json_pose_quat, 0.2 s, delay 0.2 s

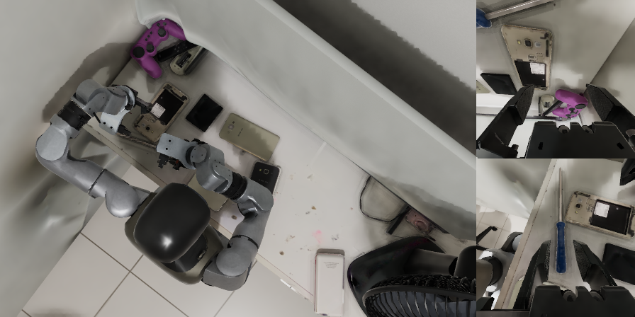R 140 151 55, -20 60 -78, 95 30 -2, 34. L 187 309 69, 26 4 -96, -11 99 1, 81. Camera 113 -88 1372, 9 7 -99, 60 -80 0
{"right": {"position": [0.140, 0.151, 0.055], "rotation": [0.275, -0.559, -0.759, -0.190], "gripper": 0.034}, "left": {"position": [0.187, 0.309, 0.069], "rotation": [0.134, -0.056, 0.989, 0.013], "gripper": 0.081}}

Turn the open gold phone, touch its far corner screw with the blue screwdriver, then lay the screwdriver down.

{"right": {"position": [0.138, 0.154, 0.061], "rotation": [0.283, -0.547, -0.761, -0.204], "gripper": 0.035}, "left": {"gripper": 0.082}}
